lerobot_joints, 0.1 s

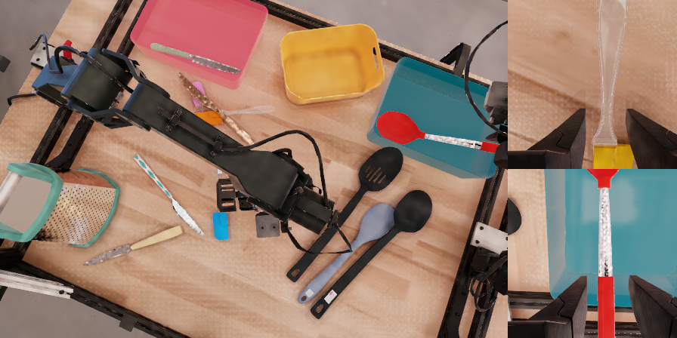R joints -55 87 72 -76 1 -59, 211 -322 153, 0 0 -100, 100 6 0, 24. L joints -5 137 110 -65 1 59, -41 9 21, 0 1 -100, -44 90 1, 24. Camera -102 6 700, 15 6 -99, 39 -92 0
{"right_j1.pos": -55.5, "right_j2.pos": 86.8, "right_j3.pos": 71.5, "right_j4.pos": -75.7, "right_j5.pos": 0.7, "right_j6.pos": -59.4, "right_grip.pos": 30, "left_j1.pos": -4.6, "left_j2.pos": 137.3, "left_j3.pos": 110.1, "left_j4.pos": -64.6, "left_j5.pos": 0.5, "left_j6.pos": 58.5, "left_grip.pos": 30}

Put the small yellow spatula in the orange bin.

{"right_j1.pos": -55.5, "right_j2.pos": 86.8, "right_j3.pos": 71.5, "right_j4.pos": -75.7, "right_j5.pos": 0.7, "right_j6.pos": -59.4, "right_grip.pos": 31, "left_j1.pos": -4.6, "left_j2.pos": 137.8, "left_j3.pos": 108.9, "left_j4.pos": -63.0, "left_j5.pos": 0.5, "left_j6.pos": 58.5, "left_grip.pos": 0}
